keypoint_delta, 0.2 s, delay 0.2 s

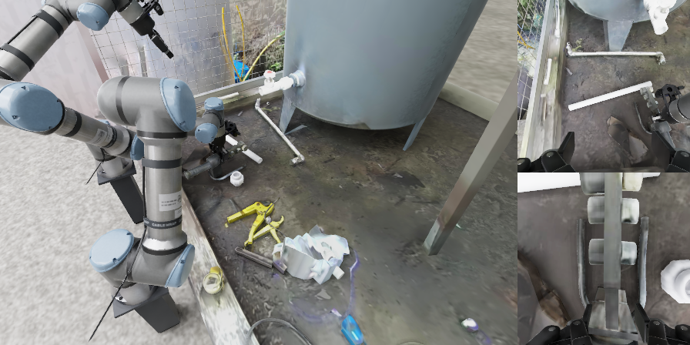R -193 863 945, -5 100 5, 65 6 -76, 52. L -366 424 1108, 44 86 25, 45 2 -89, 88. Camera 958, 0 71 70, 100 0 0

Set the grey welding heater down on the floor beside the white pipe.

R500510499476497527522503474
